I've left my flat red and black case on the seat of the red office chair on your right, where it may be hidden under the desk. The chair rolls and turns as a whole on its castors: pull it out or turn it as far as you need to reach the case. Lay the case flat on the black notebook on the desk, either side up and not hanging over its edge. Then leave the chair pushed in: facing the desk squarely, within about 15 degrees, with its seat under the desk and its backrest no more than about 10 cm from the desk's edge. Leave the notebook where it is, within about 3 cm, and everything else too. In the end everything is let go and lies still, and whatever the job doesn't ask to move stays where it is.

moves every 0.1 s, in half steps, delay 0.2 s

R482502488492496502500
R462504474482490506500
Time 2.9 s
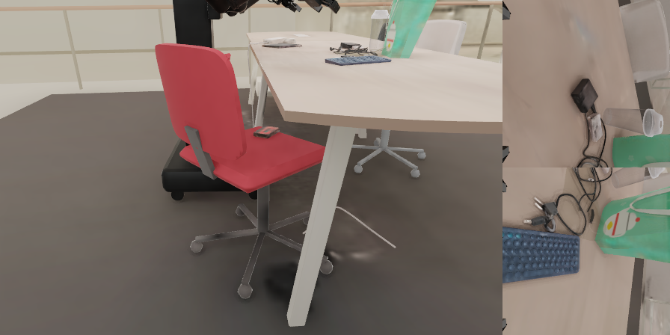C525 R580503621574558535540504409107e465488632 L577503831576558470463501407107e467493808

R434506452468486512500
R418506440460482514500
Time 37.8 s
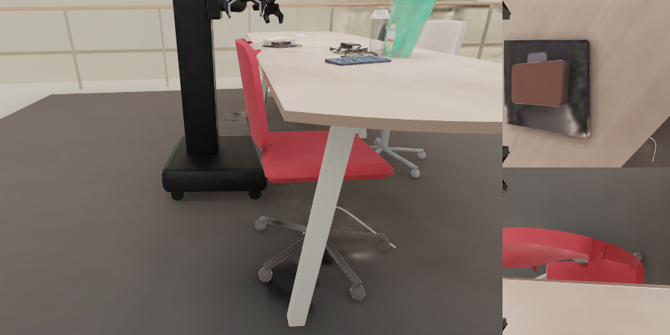C525 R493510587504595469600496502106e419423634 L536523823524595519435501576107e448451840

hold
hold
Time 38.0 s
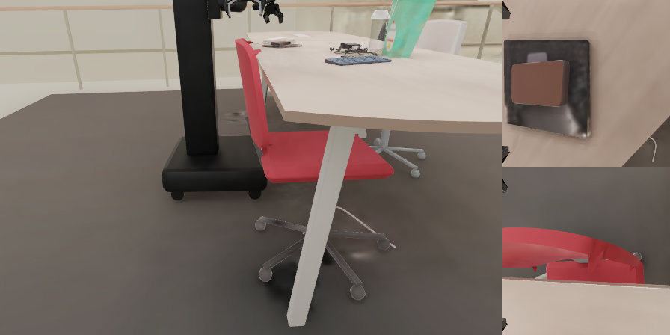C525 R493510587504595469600496502106e419423634 L536523823524595519435501576107e448451840

done
